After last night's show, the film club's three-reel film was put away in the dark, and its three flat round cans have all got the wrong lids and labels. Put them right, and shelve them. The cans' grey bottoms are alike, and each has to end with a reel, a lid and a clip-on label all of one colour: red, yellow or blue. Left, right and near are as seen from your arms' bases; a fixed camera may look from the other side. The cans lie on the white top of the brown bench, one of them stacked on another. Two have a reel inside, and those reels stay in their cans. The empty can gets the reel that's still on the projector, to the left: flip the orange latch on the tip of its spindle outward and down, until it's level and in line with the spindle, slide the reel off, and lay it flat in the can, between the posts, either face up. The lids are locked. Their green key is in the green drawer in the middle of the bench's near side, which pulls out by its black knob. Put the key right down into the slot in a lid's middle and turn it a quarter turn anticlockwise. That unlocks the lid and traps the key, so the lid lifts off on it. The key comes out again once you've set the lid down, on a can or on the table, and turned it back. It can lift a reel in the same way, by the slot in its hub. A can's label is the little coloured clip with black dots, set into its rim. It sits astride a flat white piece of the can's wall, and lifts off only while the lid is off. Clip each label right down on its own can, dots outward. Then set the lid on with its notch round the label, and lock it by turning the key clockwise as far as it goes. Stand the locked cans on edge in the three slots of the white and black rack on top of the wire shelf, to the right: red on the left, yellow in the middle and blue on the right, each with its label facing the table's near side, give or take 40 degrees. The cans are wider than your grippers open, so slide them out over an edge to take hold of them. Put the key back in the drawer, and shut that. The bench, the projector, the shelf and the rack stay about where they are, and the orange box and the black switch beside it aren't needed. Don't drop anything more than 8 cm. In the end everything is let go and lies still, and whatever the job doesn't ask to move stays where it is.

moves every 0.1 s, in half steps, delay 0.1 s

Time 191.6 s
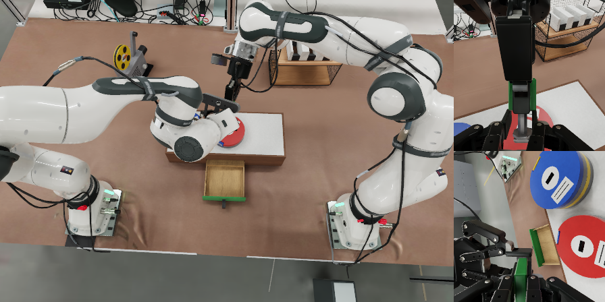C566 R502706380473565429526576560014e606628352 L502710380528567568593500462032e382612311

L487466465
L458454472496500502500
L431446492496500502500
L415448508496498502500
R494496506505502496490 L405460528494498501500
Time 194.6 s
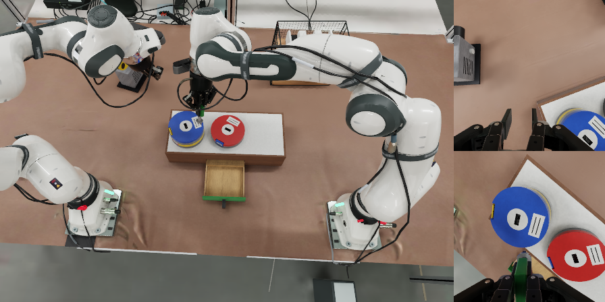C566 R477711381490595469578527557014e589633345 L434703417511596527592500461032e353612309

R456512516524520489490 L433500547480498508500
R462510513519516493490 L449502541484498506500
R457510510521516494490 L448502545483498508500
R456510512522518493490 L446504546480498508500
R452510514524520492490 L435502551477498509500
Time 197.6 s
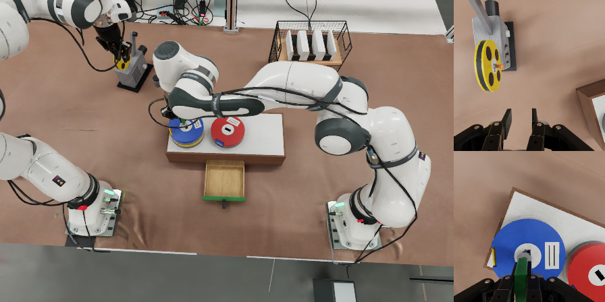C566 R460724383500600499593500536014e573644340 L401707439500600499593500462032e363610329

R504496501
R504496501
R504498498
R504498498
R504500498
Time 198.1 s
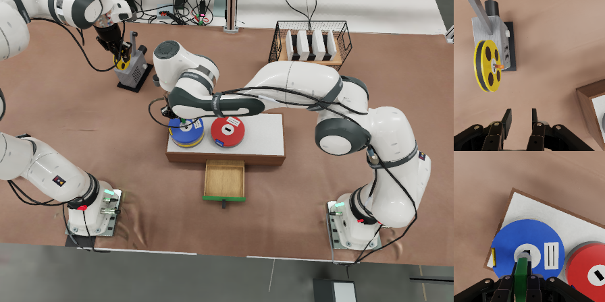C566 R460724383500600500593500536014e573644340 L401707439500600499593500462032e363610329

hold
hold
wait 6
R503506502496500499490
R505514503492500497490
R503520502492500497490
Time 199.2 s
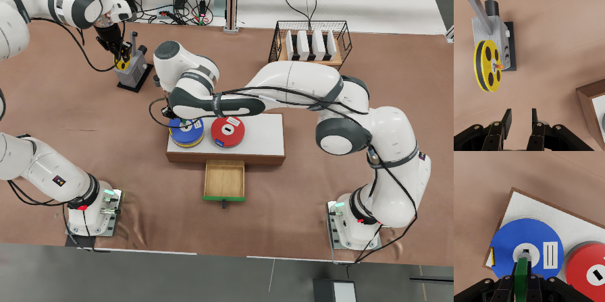C566 R461724383501600500593500536014e573644340 L401707439500600499593500462032e363610329

R499524497492500497490
R496524492491502499490
R492524490493486500490
R492528490493470500490
R492530490493466500490
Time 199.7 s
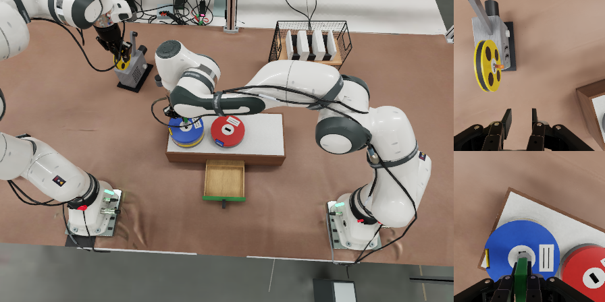C566 R462725384502600499592499540014e574644340 L401707439500600499593500462032e363610329

R491532489493472500490
R491532489493500500490
R491534489494524498490
R491534489494536498490
R491534489494542498490
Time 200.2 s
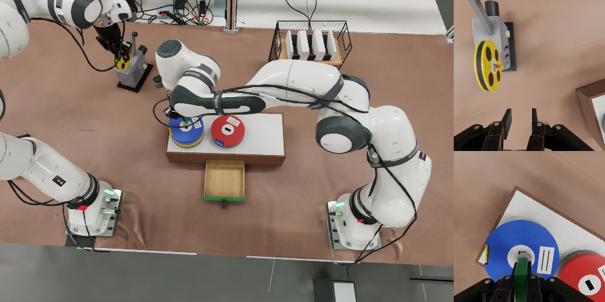C566 R462725384501600499589499546014e574644340 L401707439500600499593500462032e363610329

R491534489493532500490
R491534489493522500490
R491534489493514500490
R491534489493510500490
R491534489493508500490
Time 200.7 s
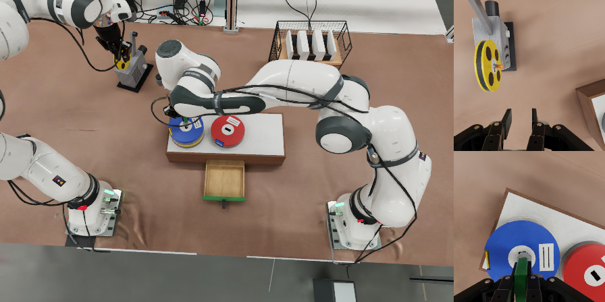C566 R462725384501600499594499534014e574644340 L401707439500600499593500462032e363610329

R491534489493508500490
R491534489493508500490
R491534489493508500490
R491534489493506500490
R494520491493506500490
R496504495493506500490
R494498491493500500490
R492492490493494500490
R492492490493494500490
R492492490493496500490
R491494489493500500490
R491496489493500500490
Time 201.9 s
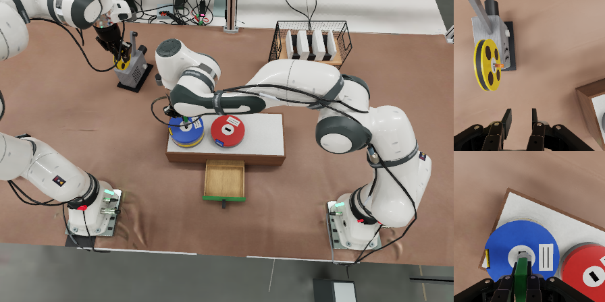C566 R463724384502600499593499536014e574644340 L401707439500600499593500462032e363610329

R489498488
R488502489
R489506495
R491508496
R493508500
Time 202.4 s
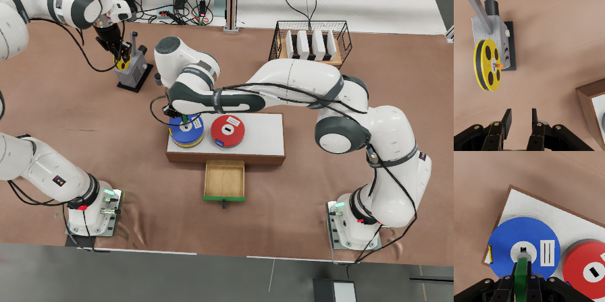C566 R462723383502600496593500536014e573645341 L401707439500600499593500462032e363610329

R497504501
hold
hold
R503496499
R503496499
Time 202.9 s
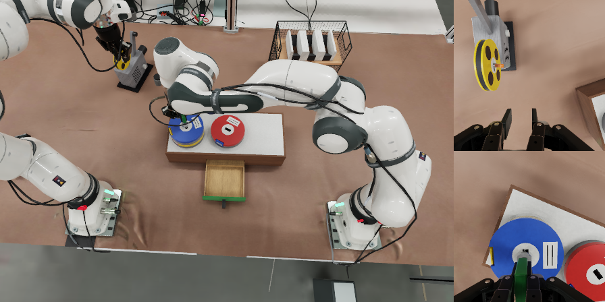C566 R461724383501600495593500536014e573646341 L401707439500600499593500462032e363610329

R504498498
R503498499
R503498499
R503498499
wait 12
R503508499
R504514498
R503518499
R502520501
R498518503
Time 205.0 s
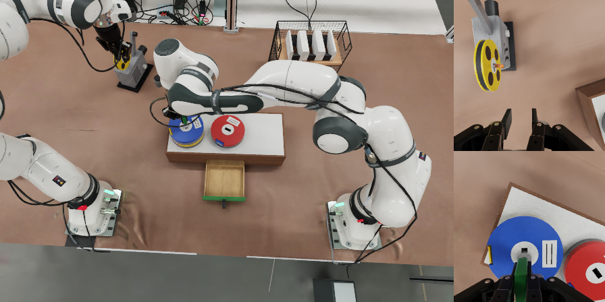C566 R462725382502600495593500537014e573646341 L401707439500600499593500462032e363610329

R498522503502486501490
R498526503502470501490
R498528503502466501490
R498530503502470501490
R497532505503498499490
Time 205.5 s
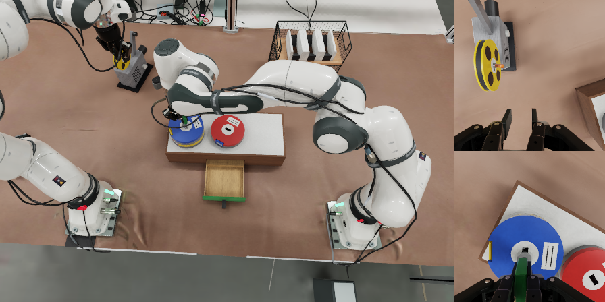C566 R462725382502600495588500548014e573646341 L401707439500600499593500462032e363610329

R498532506503522499490
R498532506503536499490
R498532506503542499490
R497532505503530499490
R497532505502520501490
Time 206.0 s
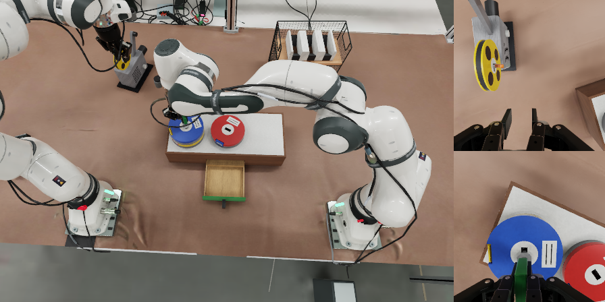C566 R462725382502600495593500537014e573646341 L401707439500600499593500462032e363610329

R495532504502512501490
R495532504502508501490
R495532504502506501490
R495532504
R495532504
R495532504
R496518502
R499504502
R498498503502500501490
R497490505502494501490
R497490505502494501490
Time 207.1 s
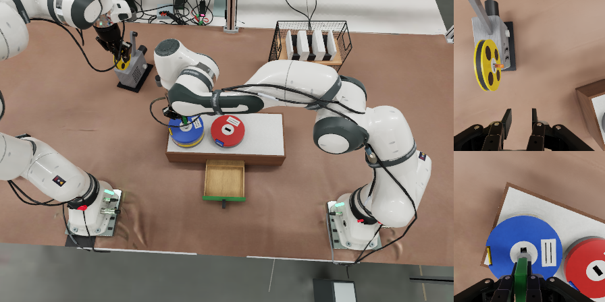C566 R462725382502600495594499534014e573645341 L401707439500600499593500462032e363610329

R497492505
R497496505
R497498505
R497500505
R497500505
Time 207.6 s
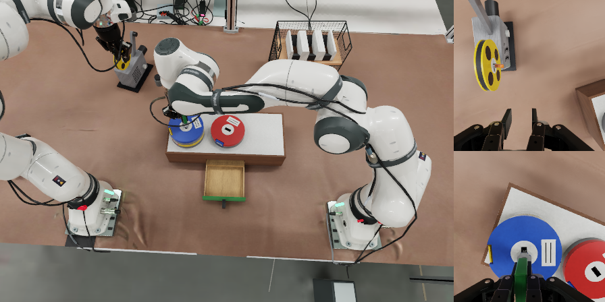C566 R462724382502600495593500536014e573645341 L401707439500600499593500462032e363610329

R497500505
R498500503
R498502503
R498504503
R498504503
R498504503
R496504502
R497504501
R497504501
hold
